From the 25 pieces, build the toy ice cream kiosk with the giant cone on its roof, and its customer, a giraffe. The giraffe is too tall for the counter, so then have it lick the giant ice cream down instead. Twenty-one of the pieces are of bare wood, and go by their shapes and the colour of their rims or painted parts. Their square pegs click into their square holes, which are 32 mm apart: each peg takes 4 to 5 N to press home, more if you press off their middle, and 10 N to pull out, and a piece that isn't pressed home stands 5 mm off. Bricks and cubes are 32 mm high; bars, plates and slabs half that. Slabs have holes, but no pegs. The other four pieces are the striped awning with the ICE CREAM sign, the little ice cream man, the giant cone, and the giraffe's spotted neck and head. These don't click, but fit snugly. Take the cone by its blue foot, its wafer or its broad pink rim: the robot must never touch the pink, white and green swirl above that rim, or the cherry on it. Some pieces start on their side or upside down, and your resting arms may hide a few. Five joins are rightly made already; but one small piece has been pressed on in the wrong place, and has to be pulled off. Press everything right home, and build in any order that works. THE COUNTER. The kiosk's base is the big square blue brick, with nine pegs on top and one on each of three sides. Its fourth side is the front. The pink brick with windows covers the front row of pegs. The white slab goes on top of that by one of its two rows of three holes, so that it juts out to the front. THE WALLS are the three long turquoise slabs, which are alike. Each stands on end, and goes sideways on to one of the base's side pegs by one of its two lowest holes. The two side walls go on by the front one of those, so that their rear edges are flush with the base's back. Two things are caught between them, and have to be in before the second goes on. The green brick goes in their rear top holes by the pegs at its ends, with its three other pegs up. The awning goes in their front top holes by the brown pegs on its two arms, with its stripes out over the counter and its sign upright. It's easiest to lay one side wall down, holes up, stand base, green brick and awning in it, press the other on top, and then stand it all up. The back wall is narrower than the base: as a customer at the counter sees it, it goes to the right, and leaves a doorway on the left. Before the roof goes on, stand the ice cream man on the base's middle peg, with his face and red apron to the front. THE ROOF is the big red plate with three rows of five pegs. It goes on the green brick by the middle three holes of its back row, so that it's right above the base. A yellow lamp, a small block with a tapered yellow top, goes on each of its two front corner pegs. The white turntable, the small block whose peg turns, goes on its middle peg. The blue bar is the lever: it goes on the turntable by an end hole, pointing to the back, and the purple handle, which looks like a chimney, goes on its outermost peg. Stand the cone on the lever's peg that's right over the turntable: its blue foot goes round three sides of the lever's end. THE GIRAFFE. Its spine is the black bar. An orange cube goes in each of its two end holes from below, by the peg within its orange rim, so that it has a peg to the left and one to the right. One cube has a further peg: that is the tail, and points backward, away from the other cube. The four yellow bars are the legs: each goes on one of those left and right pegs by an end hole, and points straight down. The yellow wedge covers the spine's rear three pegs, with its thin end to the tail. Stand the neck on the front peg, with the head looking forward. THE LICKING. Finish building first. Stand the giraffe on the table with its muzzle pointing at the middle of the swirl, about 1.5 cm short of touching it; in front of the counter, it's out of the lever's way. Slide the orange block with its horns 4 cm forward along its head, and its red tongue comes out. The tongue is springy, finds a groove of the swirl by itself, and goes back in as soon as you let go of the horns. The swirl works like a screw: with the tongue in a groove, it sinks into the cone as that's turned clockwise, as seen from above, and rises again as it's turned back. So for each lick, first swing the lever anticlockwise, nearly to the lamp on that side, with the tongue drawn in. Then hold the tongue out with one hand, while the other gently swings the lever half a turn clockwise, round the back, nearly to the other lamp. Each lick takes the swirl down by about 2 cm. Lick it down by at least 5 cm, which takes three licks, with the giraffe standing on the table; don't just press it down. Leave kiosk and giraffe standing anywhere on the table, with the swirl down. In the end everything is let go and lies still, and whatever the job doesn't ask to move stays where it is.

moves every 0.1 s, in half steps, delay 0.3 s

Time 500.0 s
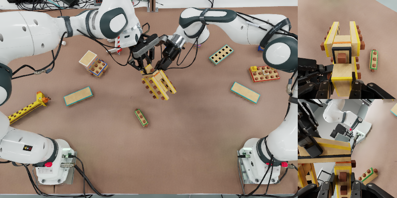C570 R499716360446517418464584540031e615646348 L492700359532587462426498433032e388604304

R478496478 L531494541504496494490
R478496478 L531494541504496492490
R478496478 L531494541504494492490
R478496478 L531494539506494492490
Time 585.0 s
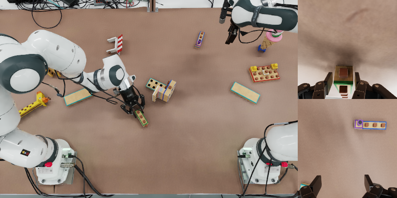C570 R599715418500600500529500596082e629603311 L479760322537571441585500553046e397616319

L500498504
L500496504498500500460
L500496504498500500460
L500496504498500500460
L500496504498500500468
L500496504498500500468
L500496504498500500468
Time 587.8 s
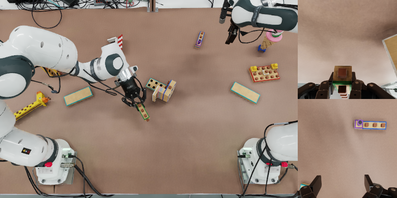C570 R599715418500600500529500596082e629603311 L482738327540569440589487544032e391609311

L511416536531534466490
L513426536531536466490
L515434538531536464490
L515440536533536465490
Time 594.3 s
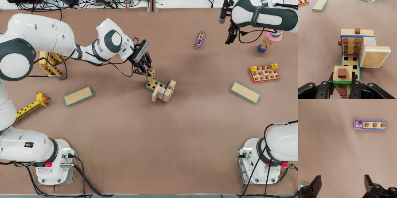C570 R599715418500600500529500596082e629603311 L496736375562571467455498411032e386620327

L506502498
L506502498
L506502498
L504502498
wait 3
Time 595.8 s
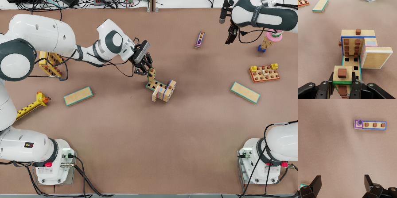C570 R599715418500600500529500596082e629603311 L497736375563571468455500411032e387620327

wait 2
L502502500
L504508500502502500490
L504508500
L504508500
L502508500
L502508502
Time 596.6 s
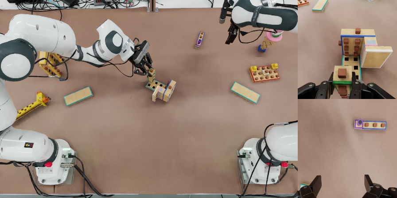C570 R599715418500600500529500596082e629603311 L496736375563571468454500411032e387620327

L502508502
L502508502
L502506502
L502506502
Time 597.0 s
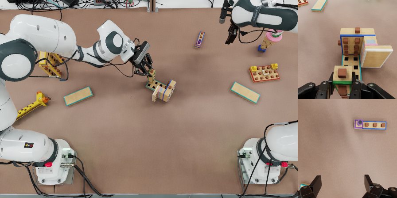C570 R599715418500600500529500596082e629603311 L496737375563571468454501411032e387620327

L502504502
L502504502
L504504502
L504506502
L504506502
L502504502
L502504502
L502502504
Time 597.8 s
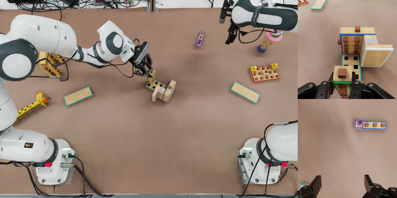C570 R599715418500600500529500596082e629603311 L496738375563571468454500411032e387620328

L502502504
L502502504
L504502502
L504502502
L504504502
L504502502
L504504502
L504502504
L504504504
L504506504
L504508504
L504512504
L504516504
L504518504
L504522504
L504524504
L504524504
L504524504
L504524504
L504524504
L504524504
L504524504
L504524504
L504524504
L504514504
L504504504
L504498504
L504494504
L504490504
L504486504
L504484504
L504482504
L504482504
L504482502
L504484502
L504486500
L502488500
L502488500
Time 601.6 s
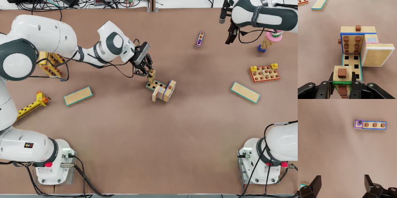C570 R599715418500600500529500596082e629603311 L497739375563571468454501411032e387621328

L502488500
L502490500
L502490500
L502492500
L502492500
L502494500
L502494500
L502496500
L502496500
L502496500
L502498500
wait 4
L502500500
hold
hold
hold
L502502500
hold
hold
hold
L502504500
L502504500
L502506502
L502506502
L502508502
L502510502
L502512502
L500514502
L500516502
L500516502
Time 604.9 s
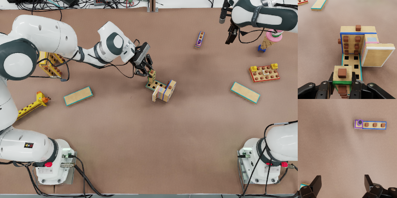C570 R599715418500600500529500596082e629603311 L497739375563571468454500411032e387621329

L500518502
L500514502
L500514502
L500514502
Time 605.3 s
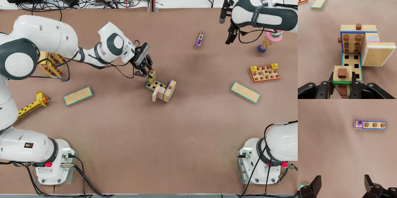C570 R599715418500600500529500596082e629603311 L497740375563571468454500411032e387622329

L500514502
L500514502
L500512502
L500510502
L500506502
L500504502
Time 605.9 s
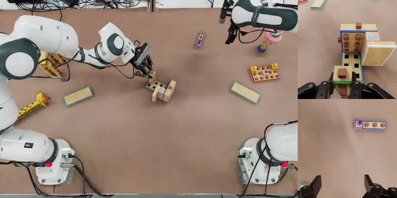C570 R599715418500600500529500596082e629603311 L497741375563571467454500411032e387623329

L500504502
L500500500
L500496500
L500496500500500500518
L500496500500500500518
L500496500500500500518
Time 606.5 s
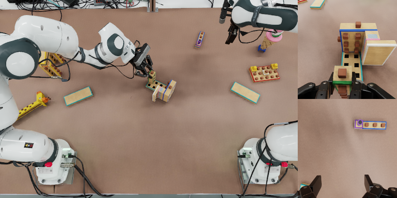C570 R599715418500600500529500596082e629603311 L497742375563571467454500411032e387623330

L500494500500500500511
L502490500
L502488500
L502488500
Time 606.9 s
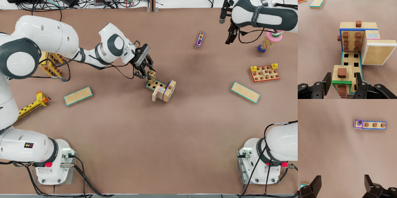C570 R599715418500600500529500596082e629603311 L497743375563571467453500411050e387623330

L500488500
L500490500
L500490500
L498490498
L496488500
L494486502
L488480504
L482474506
L470462510
L460452511
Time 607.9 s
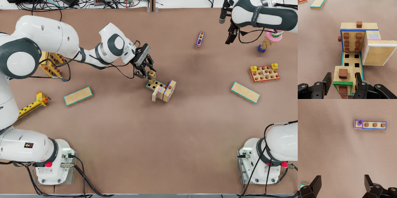C570 R599715418500600500529500596082e629603311 L497742375563571468453501411050e387623330

L454448509
L454448503
L450448509498500506500
L444450515500498510500
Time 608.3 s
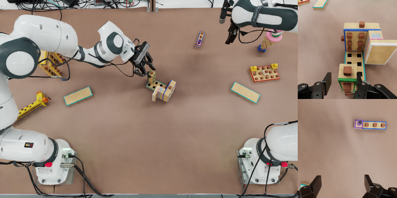C570 R599715418500600500529500596082e629603311 L496740378564570469454502411050e386623330

L434460525502492524482
L425470533503486536482
L421478539505482546483
L421482543505482548500
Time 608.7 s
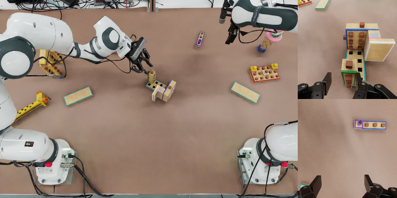C570 R599715418500600500529500596082e629603311 L491736382562573470455502411049e385620328

L421482547507480550500
L421484551507478550500
L417486553507478550500
L417486553507478550500
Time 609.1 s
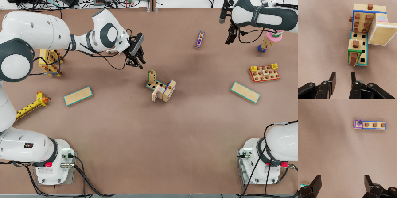C570 R599715418500600500529500596082e629603311 L481737391546586478461497408032e387618325

L415484555507476548500
L417484557507476548500
L417486557507476548500
L419490561507474548500
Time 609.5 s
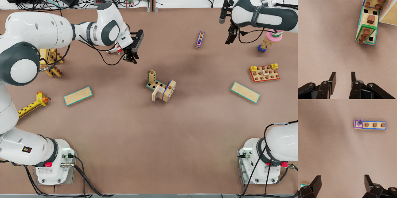C570 R599715418500600500529500596082e629603311 L470739400525596487471495405032e391618323

L423496563507474548500
L425500567507474548500
L425502569507474550500
L425500571509474550500
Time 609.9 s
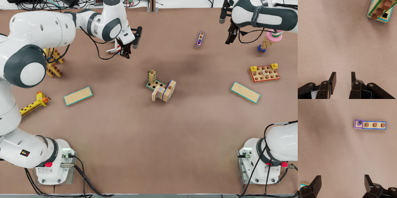C570 R599715418500600500529500596082e629603311 L459739408502600494481495402032e396620323

L429500567509474548500
L437498561509476544500
L449492547507478536500
L457490539508482530500
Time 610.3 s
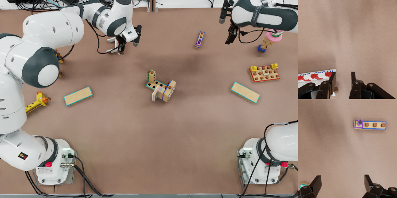C570 R599715418500600500529500596082e629603311 L448742418479598498491496400032e402626327

L459488533508484526500
L464484527506484522500
L466484519504486516500
L470484516504488510500
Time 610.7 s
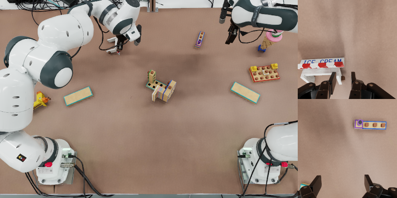C570 R599715418500600500529500596082e629603311 L443745423465593499497498400032e407634330

L470486514502490508500
L470484510502492506500
L472486508502492506500
L472488506502492506500
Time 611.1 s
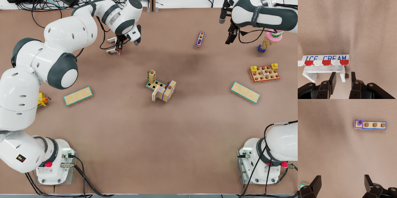C570 R599715418500600500529500596082e629603311 L441747426461592499500499400032e409638331

L476486506502492504500
L478482506502492504500
L482480506504492504500
L482476508504492502500
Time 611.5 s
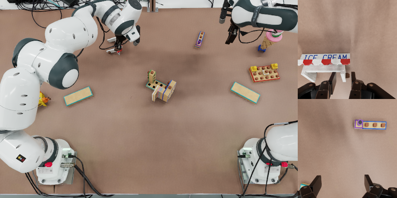C570 R599715418500600500529500596082e629603311 L439748426459591499500499400032e409639332

L484476506504492502500
L484476506504492502500
L484476506504492502500
L484476506504492502500
L484476506504492502500
L484478504502494502500
L488480500
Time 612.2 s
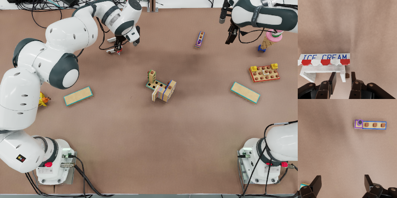C570 R599715418500600500529500596082e629603311 L439748426459591499501499400032e409639332

L492484496
L494486492
L496488490
L494488490
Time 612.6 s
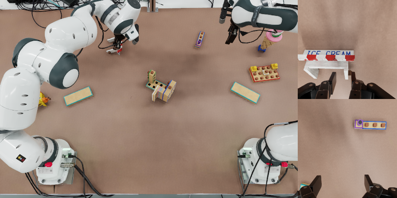C570 R599715418500600500529500596082e629603311 L437747428459591500503501400032e409639332

L494488490
L494488490
L494488490
L494488490
L494488490
L496490492
L498494492
L500500494
L500502494
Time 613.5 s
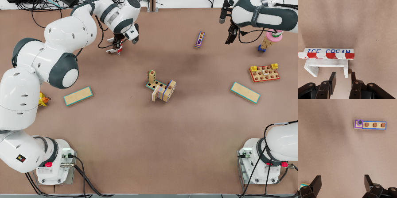C570 R599715418500600500529500596082e629603311 L437746427458591499503501400032e408638332

L500504494
L500504494
L496518494
L490530494
L486540494
L484546498
L486544504
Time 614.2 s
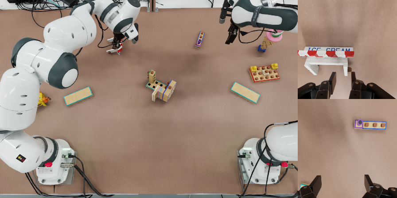C570 R599715418500600500529500596082e629603311 L436745427458591499504500400032e408638332

L488542508
L492538510
L494538510
L494536510
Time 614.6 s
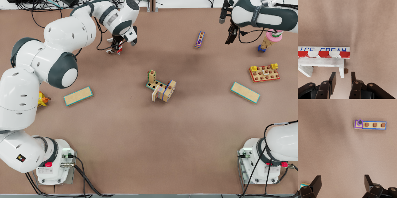C570 R599715418500600500529500596082e629603311 L434749425458591497504499400032e408638332

L494536512
L496532512
L498528512
L500524512
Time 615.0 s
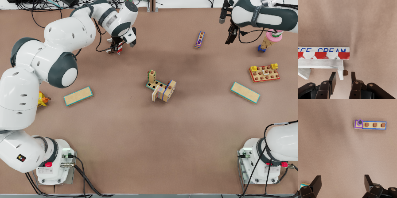C570 R599715418500600500529500596082e629603311 L433752425458591497504499400032e408638332

L502522512
L502522512
L502522512
L502522512
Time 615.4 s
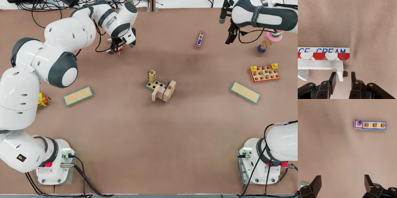C570 R599715418500600500529500596082e629603311 L432753425458591497504499400032e408639333

L502522512
L500520510
L500514506
L500506504
L500498502500500500490
L502494502500500500490
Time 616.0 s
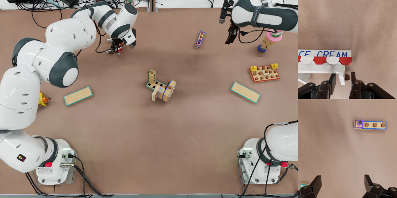C570 R599715418500600500529500596082e629603311 L432756426458591499503500400032e408640333

L502494502500500500491
L502494502
L502494502
L502494502
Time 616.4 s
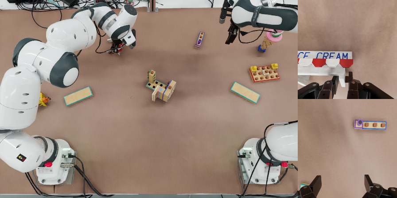C570 R599715418500600500529500596082e629603311 L432756426458591499503500400022e408640333

L502494502
L502494502
L500496500
hold
L500498498500500500478
L500496498500500500478
L500496498500500500479
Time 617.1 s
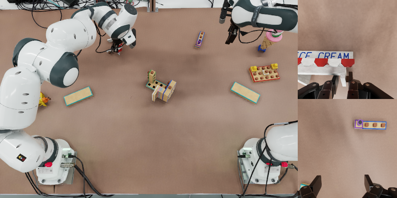C570 R599715418500600500529500596082e629603311 L432756427459591499503501400022e408640333

L500496498500500500492
L500496498500500500492
L500496498500500500492
L500496498
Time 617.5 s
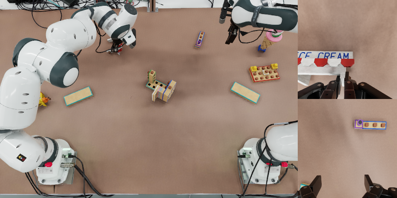C570 R599715418500600500529500596082e629603311 L432756427459591499503501400009e408640333

L500496498
L500496498
L500496498
L500496498
L500496498
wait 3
L498500496
L498502496
L498502496
L498488494
L500474494
L504464484498500494492
L508458472498500486492
L517466452496500472492
